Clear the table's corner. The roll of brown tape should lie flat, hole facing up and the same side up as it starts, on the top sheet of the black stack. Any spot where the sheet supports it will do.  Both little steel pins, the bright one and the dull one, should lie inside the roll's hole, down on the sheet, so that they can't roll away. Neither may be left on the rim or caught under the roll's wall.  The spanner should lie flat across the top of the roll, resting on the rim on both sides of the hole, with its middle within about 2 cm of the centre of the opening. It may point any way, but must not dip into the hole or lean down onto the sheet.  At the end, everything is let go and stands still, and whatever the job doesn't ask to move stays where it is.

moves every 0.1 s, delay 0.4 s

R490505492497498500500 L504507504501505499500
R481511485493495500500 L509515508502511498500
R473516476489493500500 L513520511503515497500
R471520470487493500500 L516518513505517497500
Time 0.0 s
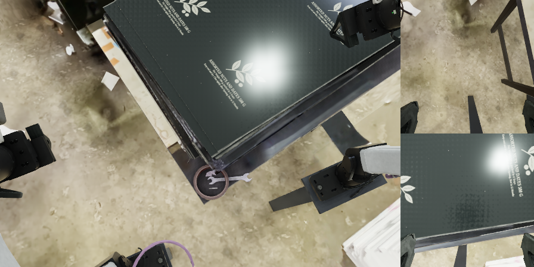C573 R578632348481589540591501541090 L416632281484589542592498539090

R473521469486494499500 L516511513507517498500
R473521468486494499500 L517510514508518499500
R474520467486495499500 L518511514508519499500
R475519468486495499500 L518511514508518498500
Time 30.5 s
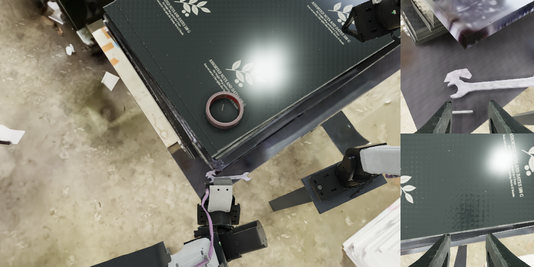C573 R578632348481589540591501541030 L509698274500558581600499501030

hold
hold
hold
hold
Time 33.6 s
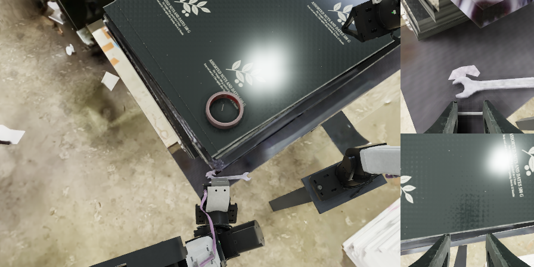C573 R578632348481589540591501541030 L508702275497557582600500503021

L502480495
L505478495501500497500
L508478494501500496500
L507483496501499496500
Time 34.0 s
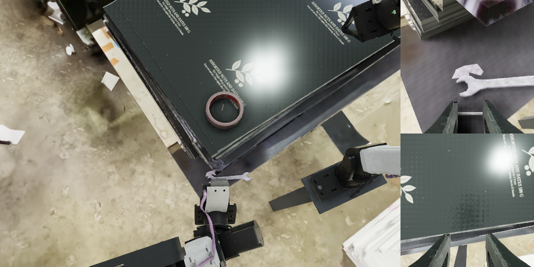C573 R578632348481589540591501541030 L506702274495558581600504503021

L507487500502499496500
L507489502502499495500
L508489503502499495500
L508489503503499495500
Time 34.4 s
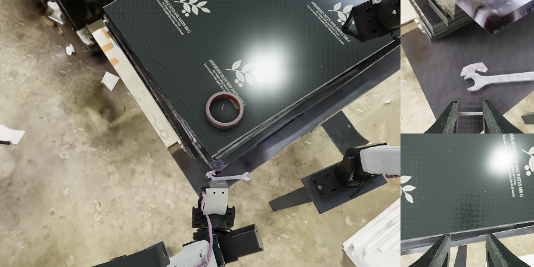C573 R578632348481589540591501541030 L505699272495559581600505502021

L508489503503499495500
L509490503502499495500
L507492502502499496500
L504496502
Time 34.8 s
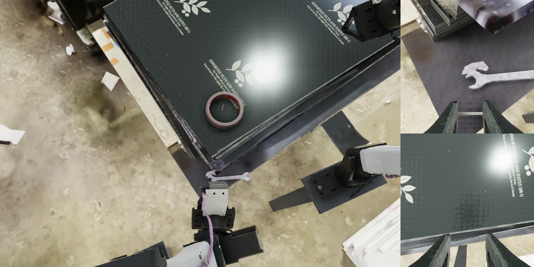C573 R578632348481589540591501541030 L505698272495559580600506502021

L500499501
hold
hold
L506491499499505501500
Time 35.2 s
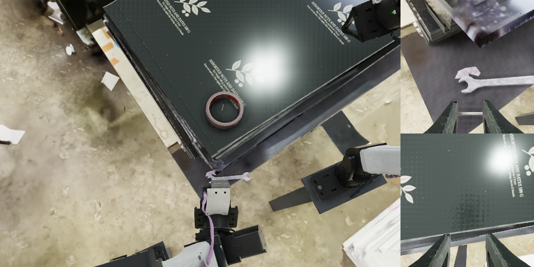C573 R578632348481589540591501541030 L507696272497559581600501503021

L514483496496509502500
L521471496494514503500
L526465495491518504500
L518477494491516505500
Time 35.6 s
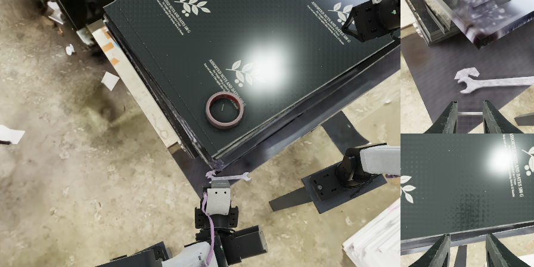C573 R578632348481589540591501541030 L507695272497558581600501503021

L511480500489515507500
L506481507488514508500
L505484508490511507500
R493505493500498500500 L505481514490510505500
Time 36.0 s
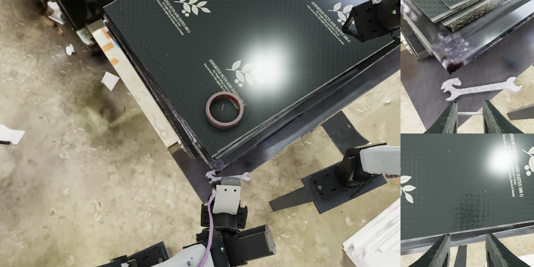C573 R578632348481589540591501541030 L514685272506559580600499493021

R486509486500495500500 L503483518489511506500
R486508486501495501500 L501487518490509505500
R482507482503493502500 L503487520490510504500
R479508480504492502500 L505489520490511504500
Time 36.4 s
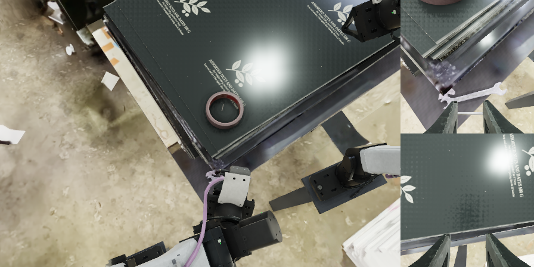C573 R578632348481590540591501541030 L516677275511565575599502484021

R477510479503492502500 L506490521490511503500
R477512478503491503500 L506492526491511503500
R477513478504491504500 L506496526490513504500
R479513479504491504500 L506497524491513503500
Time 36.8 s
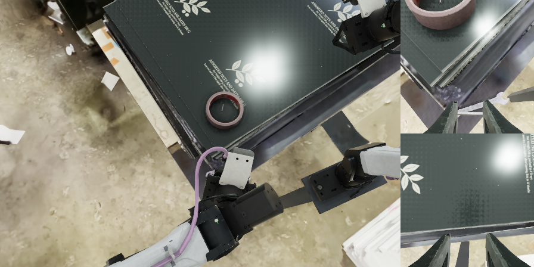C573 R572637342477591535587503549030 L516670283511571569598505479021

R477512478504490505500 L505495526492513501500
R476512478503490506500 L506494527493514500500
R475514478502490507500 L506494528494514500500
R475514476502489508500 L507496529494515500500
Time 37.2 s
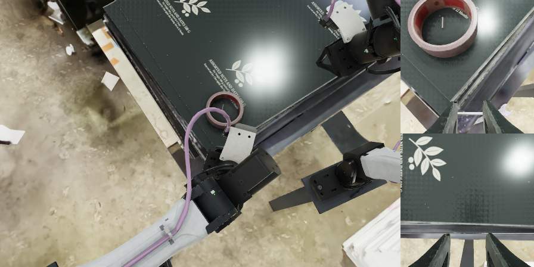C573 R565644332472591531580505560030 L516665293512576564596507474021

R474513475502488509500 L508498529494516499500
R474512475502488510500 L509500528494517499500
R474511473502487511500 L509503528494517499500
R474511471501487512500 L510505527494518498500
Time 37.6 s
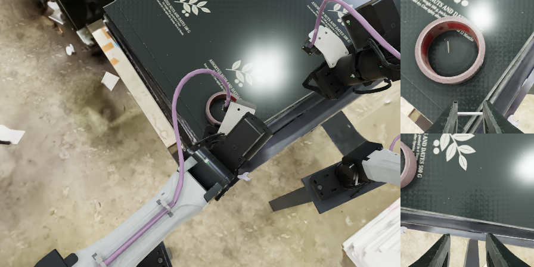C573 R559650325466590527573507568030 L515662302516578560594506467021

R476508473501487512500 L510506524494517498500
R476508472501487513505 L509508521495516497500
R476509471501486514505 L509510518495515497500
R479507474501487512500 L509510514496513497500
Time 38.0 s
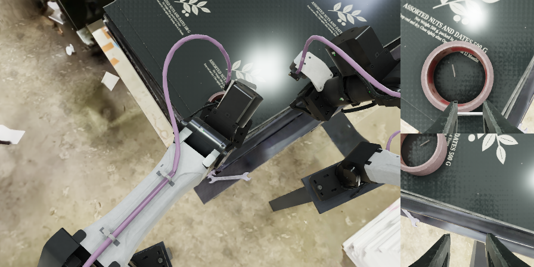C573 R552657315457588521561512578030 L515661312520581555590506458021

R479507473500487512500 L509511511497511497500
R478507471499486513500 L509511507498509497500
R480509472498487511500 L509509506499507496500
R482511471497487510500 L508506506499506496500
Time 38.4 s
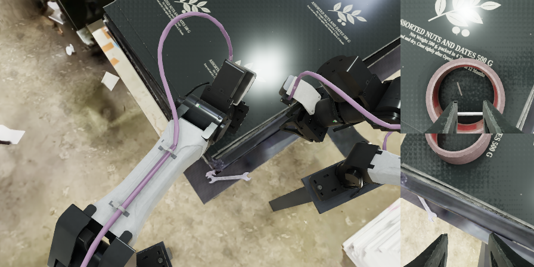C573 R546663303446583511545518587034 L516663319526584548585504448021

R482511471497487510500 L507505506500504496500
R483514469497486509500 L507504506500504496500
R485517469497486507500 L507503506500504496500
R485518470498486506500 L507503506500503496500
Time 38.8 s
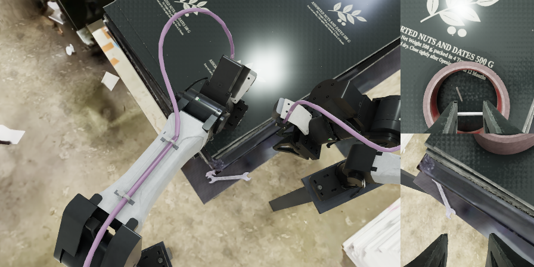C573 R543668295440580501532522592034 L516665319527585545583503444021

R486515475498489506500 L507503506500503496500
R487519478501490505500 L506502506500503496500
R486522480503490505500 L505500505501502497500
R485524487508491505500 L504497503
